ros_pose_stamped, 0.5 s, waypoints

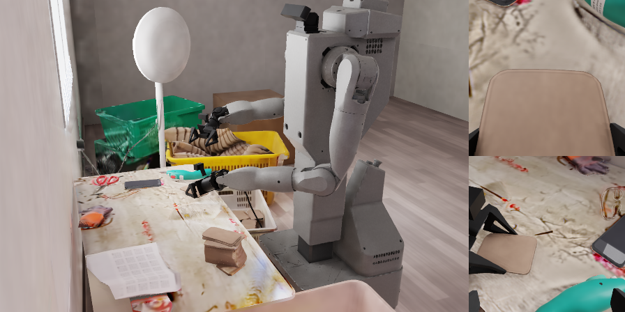R 409 -432 181, 70 58 -42, 64 -77 1, 89. L 483 -273 13, 43 -75 -50, -88 -48 -3, 82. Camera 1016 1697 919, -33 -88 -34, -94 35 0
right_pose: {position: {x: 0.4093, y: -0.4321, z: 0.1813}, orientation: {x: -0.792, y: -0.286, z: -0.509, w: 0.179}}
right_gripper: {position: 0.0890}
left_pose: {position: {x: 0.4832, y: -0.2732, z: 0.0128}, orientation: {x: 0.742, y: -0.447, z: 0.437, w: 0.243}}
left_gripper: {position: 0.0819}

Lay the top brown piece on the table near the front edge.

right_pose: {position: {x: 0.4093, y: -0.4321, z: 0.1814}, orientation: {x: -0.792, y: -0.286, z: -0.509, w: 0.179}}
left_pose: {position: {x: 0.4840, y: -0.2718, z: 0.0148}, orientation: {x: 0.741, y: -0.448, z: 0.437, w: 0.243}}
left_gripper: {position: 0.0900}
